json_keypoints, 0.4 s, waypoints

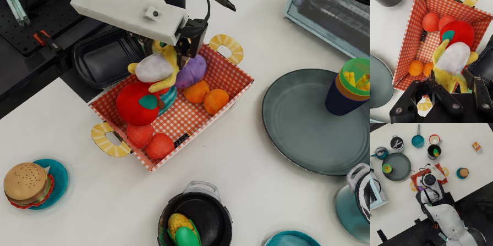R 479 -30 164, 4 0 -100, -96 -27 -3, 59. Camera 727 -265 563, -30 35 -88, 75 66 1
{"arm": {"points": [474.6, -29.4, 283.5, 516.7, -19.5, 164.9, 441.0, -40.4, 162.3]}}

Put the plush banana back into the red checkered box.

{"arm": {"points": [508.0, -31.3, 285.0, 526.4, -26.0, 165.0, 488.9, -37.0, 165.1]}}
